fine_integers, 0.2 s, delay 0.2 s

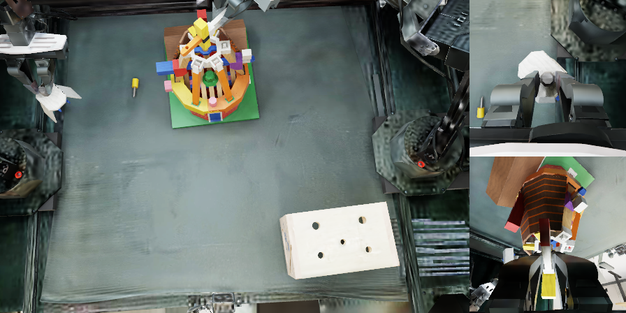R 218 -24 275, -30 40 -87, -77 -64 -3, 8. L 142 352 166, -44 3 -90, 0 100 4, 17. Camera -191 -26 901, 23 -2 -97, -5 -100 0
21754,-2419,27545,-25580,11887,6700,781,14217,35197,16648,87,-26827,-512,1746

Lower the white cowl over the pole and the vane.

21753,-2415,27553,-25549,11911,6722,0,11626,33326,19601,3998,-27938,-527,0
